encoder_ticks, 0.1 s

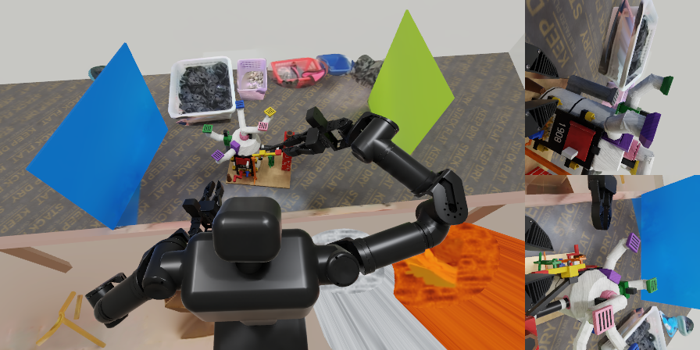R joints 60 -107 -80 -119 -81 41 41, 432 -131 310, 19 77 -61, 97 -25 -2, 24. L joints 23 51 -28 -140 42 -7 41, 390 151 119, 97 -19 -15, -13 -94 32, 23. Camera -167 -34 1178, 49 0 -87, -3 -100 -1
2730,829,1134,697,1131,2515,2516,24,2309,2632,1727,452,2529,1963,2517,23

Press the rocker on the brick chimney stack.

done
